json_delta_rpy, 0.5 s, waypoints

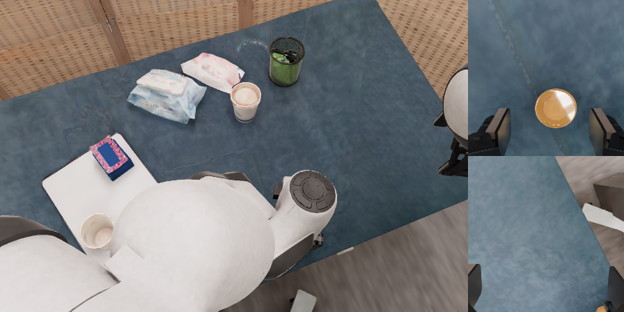R 301 -384 306, 0 0 -100, -91 41 0, 85. L 268 -126 28, 0 1 -100, -42 -91 -1, 52. Camera 112 33 871, 42 -12 -90, -27 -96 0

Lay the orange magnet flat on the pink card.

{"right": {"position": {"x": -0.4, "y": 0.2, "z": -0.3}, "rotation": {"roll": 0.0, "pitch": 0.0, "yaw": 0.2}}, "left": {"position": {"x": 2.5, "y": -4.9, "z": -5.0}, "rotation": {"roll": -0.2, "pitch": -0.3, "yaw": 1.1}, "grip": 0.11}}
